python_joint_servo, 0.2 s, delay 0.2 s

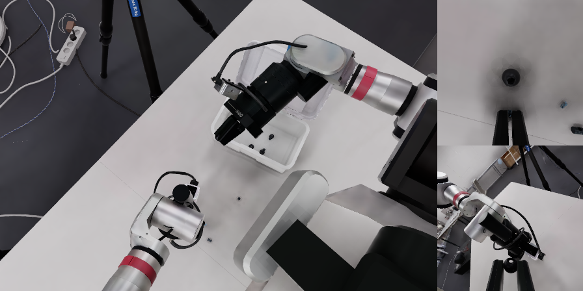R joints -7 -43 0 -98 64 -69 39, 289 -171 272, 20 93 -30, 71 -35 -61, 14. L joints -64 19 -85 -66 52 59 82, 266 32 12, 0 0 -100, -92 -39 0, 3. Camera 151 19 940, 19 -24 -95, -78 -62 0
right.servo_j([-0.128, -0.759, -0.008, -1.713, 1.123, -1.212, 0.673])
right.gripper.move(0.014)
left.servo_j([-1.120, 0.337, -1.486, -1.153, 0.900, 1.022, 1.431])
left.gripper.move(0.003)

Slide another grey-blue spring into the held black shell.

right.gripper.move(0.000)
left.servo_j([-1.141, 0.383, -1.478, -1.254, 0.905, 1.076, 1.394])
left.gripper.move(0.001)
